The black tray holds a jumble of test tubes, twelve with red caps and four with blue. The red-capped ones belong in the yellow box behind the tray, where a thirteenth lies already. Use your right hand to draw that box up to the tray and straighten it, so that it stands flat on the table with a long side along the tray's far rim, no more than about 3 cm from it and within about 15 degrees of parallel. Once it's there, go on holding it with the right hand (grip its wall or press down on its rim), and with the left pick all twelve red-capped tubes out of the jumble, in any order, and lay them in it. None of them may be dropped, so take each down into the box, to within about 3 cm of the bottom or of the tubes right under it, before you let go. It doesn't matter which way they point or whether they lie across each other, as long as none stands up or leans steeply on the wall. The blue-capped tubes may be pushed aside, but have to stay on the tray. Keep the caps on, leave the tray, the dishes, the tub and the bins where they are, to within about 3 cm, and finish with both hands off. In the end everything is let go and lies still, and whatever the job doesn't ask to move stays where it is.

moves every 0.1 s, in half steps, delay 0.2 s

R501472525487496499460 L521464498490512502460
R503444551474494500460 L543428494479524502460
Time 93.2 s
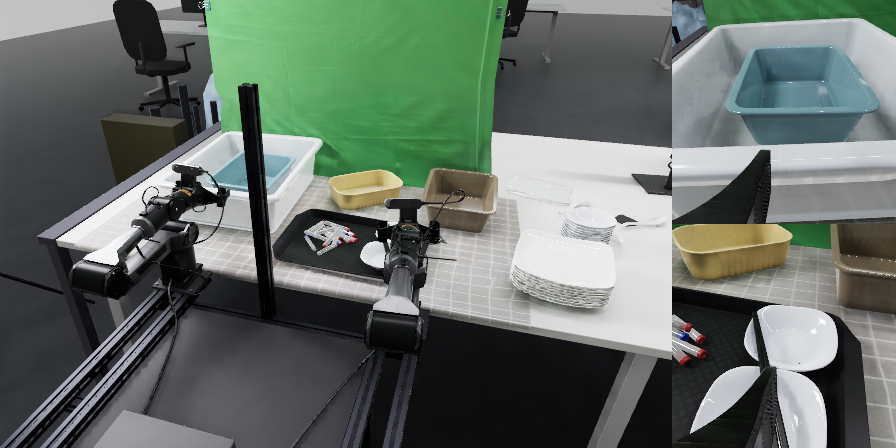C530 R545663520517537591598492485100 L407655564527522594596504472100

R505430573471492498460 L554414496475528503460
R507434583475492497473 L555422498475528503460
R508456574479492495486 L545446499478522504468
R507468577479492495500 L548456501476522505484
R506476581479492495500 L551462504475522508500
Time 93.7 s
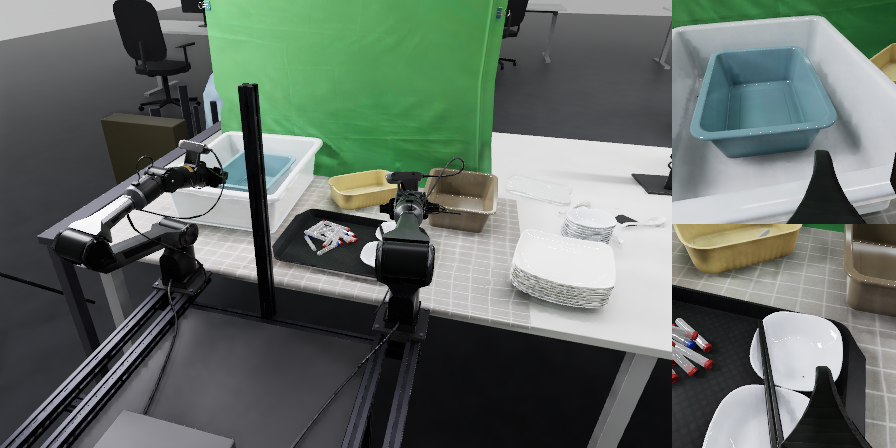C530 R545653532513555582599491490041 L416640563542535584589501455026

R504482576480492497500 L549466504477520507500
R505490578480492497500 L553472505478522509500
R506496580478492498500 L561478502476524510500
R504498576480492499500 L558482501478522509500
R505502578480492499500 L562488499478522511500
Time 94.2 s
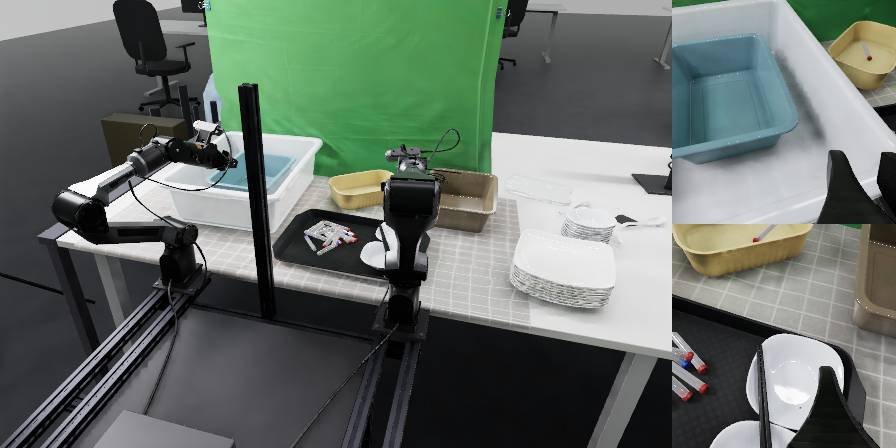C530 R546649548510566574599488497041 L426634564550550570582499442022

R504508580480492499500 L566494500477520511500
R502506577482492498500 L563498501478518511500
R503510578482492498500 L565504500480516514500
R502514581482492498500 L568510497479518517500
R502516577485492500500 L565510496481516516500
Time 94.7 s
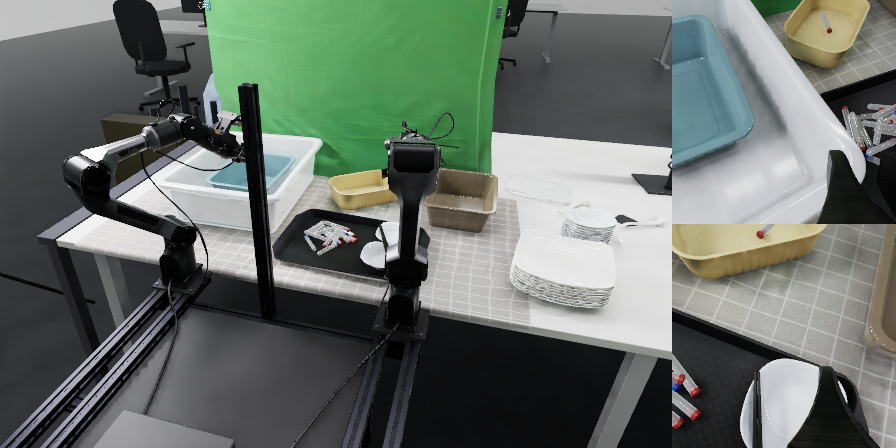C530 R547650564507576565599488503041 L439633563555564553572496431022

R502518577485492500500 L566518493481516518500
R503520578485492500500 L571524489479516519500
R502518575487494499500 L565524490481516518500
R502520575487494499500 L565530485482516520500
R503522578488492498500 L567536480481516523500
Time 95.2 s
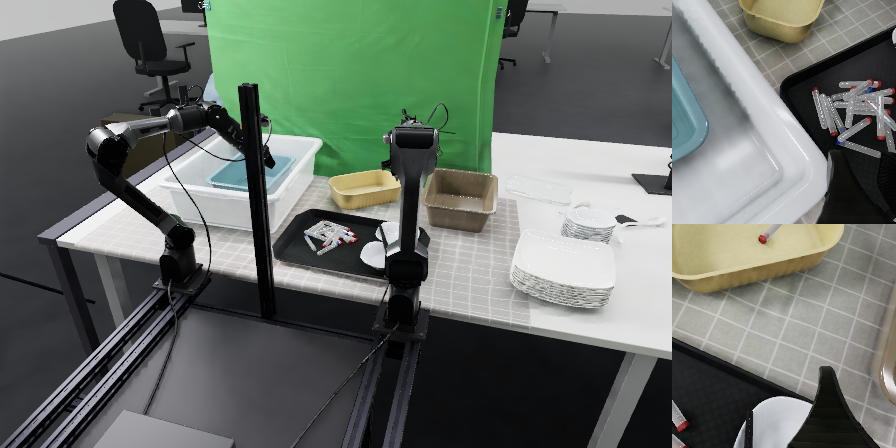C530 R548654581504582557599489509041 L453637562551578537563495423022

R503522574488492498500 L567534478483514522500
R505524571490492497500 L564540477485514521500
R503524574491492499500 L563544475485514523500
R503524572491492499500 L561546474485514523500
R505524571493492498500 L557550469486512525500
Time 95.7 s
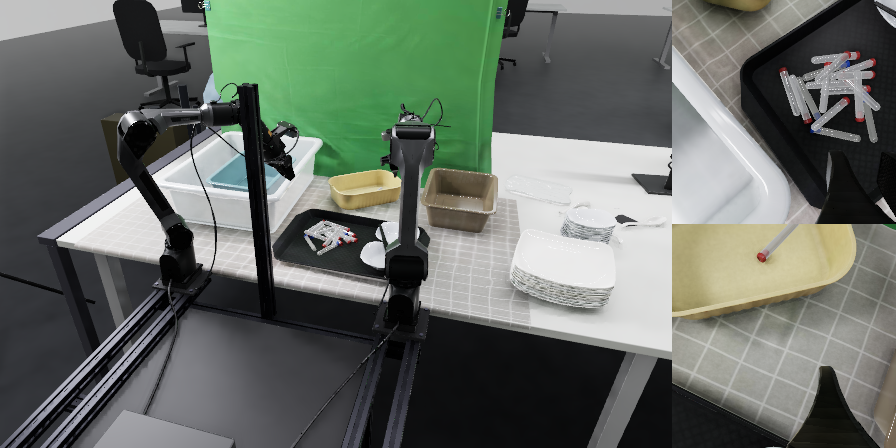C530 R549658597503586551598489514041 L467645557542588521554494416022

R505524571495492498500 L555552465489512526500
R504522569497492497500 L551552467489512526500
R502516549497494499500 L536536477492508518500
R502514538 L527530481495506515500
R502510533499496498500 L522526480494504513500
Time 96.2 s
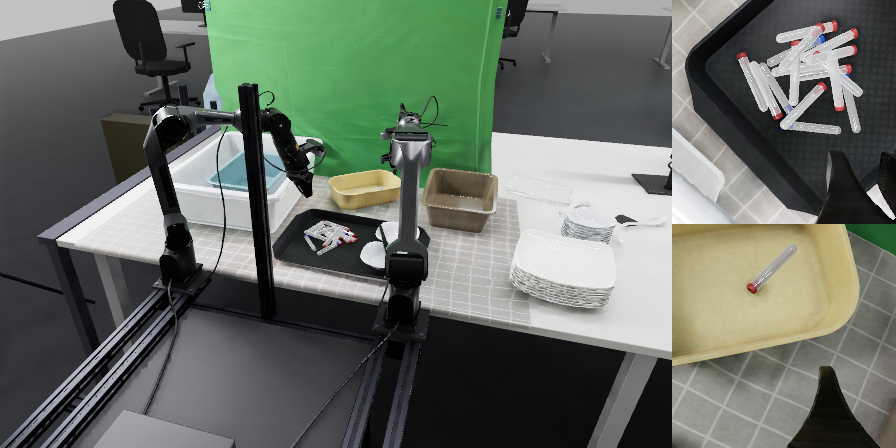C530 R550663611502588548598488518041 L478656551528596510547496412022

R501508534 L522526480496504512500
R501508530499496498500 L519524484496504512500
R501508525 L516520487497504510500
R501506519499496498500 L513516489497502510500
R502506516 L509514490497502508500
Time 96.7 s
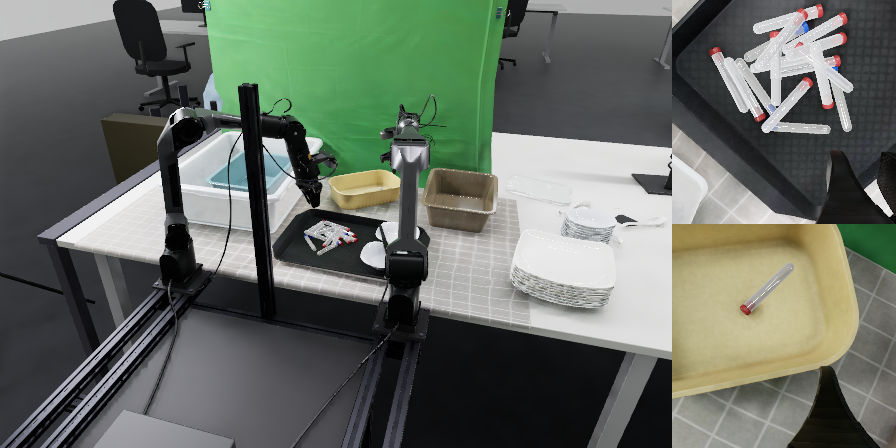C530 R550665618501588548597488520041 L482661548521598507544497410022

R501506514 L509512490498502507500
R502506516502496499500 L510512492498502507500
R501504514 L512512491498502507500
R500502511 L506508493
R500500504 L503504497
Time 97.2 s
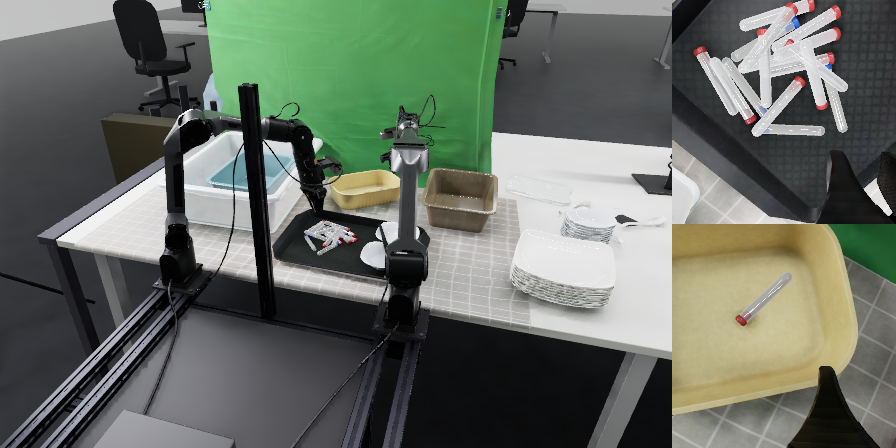C530 R551666621501587549597487521041 L484663546518598505542497409022

hold
hold
hold
R508522520503498501494
R517546538504498500494
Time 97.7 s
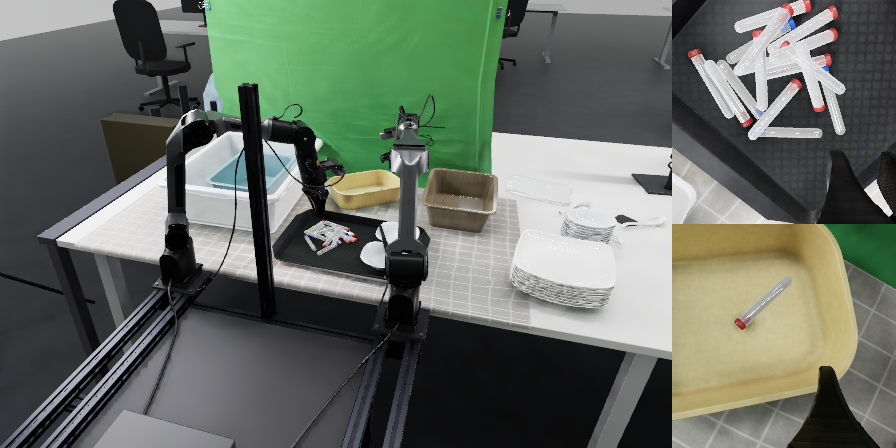C530 R551666622501587549597487522041 L485664546517598505542497409022

R522556545507498502500
R524566544507500502500
R522566545509502501500
R515556539508502499500
R511546532
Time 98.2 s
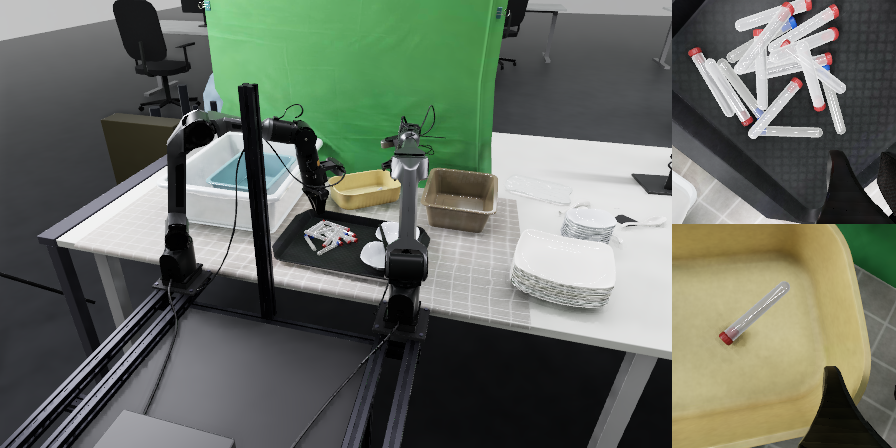C530 R553678629499586550596488523035 L485664546516599505542498409022

R508524520504500500494
R506508515504500500494
R506496509504500500488
R506494504504502499488
R507496491499506498488
